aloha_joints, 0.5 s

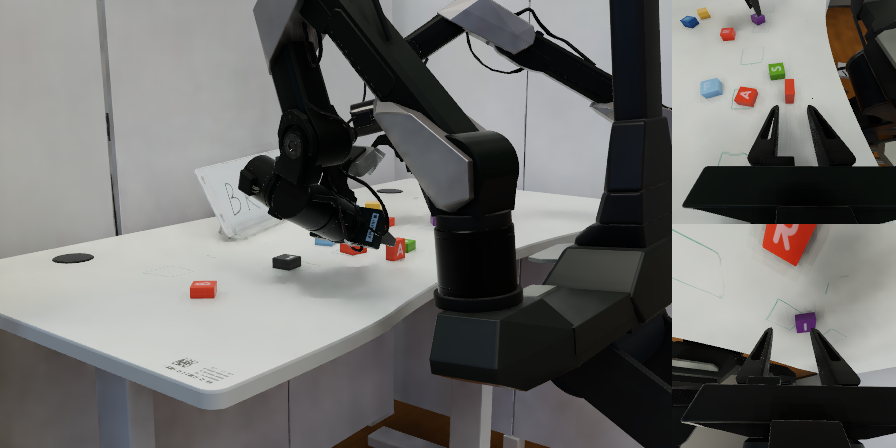R joints 30 145 -116 70 -3 0, 336 -139 45, -21 -12 -97, 51 -86 0, 54. L joints -7 132 -26 -38 -63 73, 246 148 40, 0 -91 -43, -100 0 0, 41. Camera -392 1036 283, 61 -77 -20, -78 -62 0
[-0.123, 2.297, -0.448, -0.657, -1.098, 1.275, 0.42, 0.525, 2.523, -2.031, 1.221, -0.052, 0.007, 0.55]

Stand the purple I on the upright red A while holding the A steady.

[-0.123, 2.297, -0.448, -0.657, -1.098, 1.275, 0.41, 0.501, 2.500, -1.974, 1.193, -0.089, -0.159, 0.56]
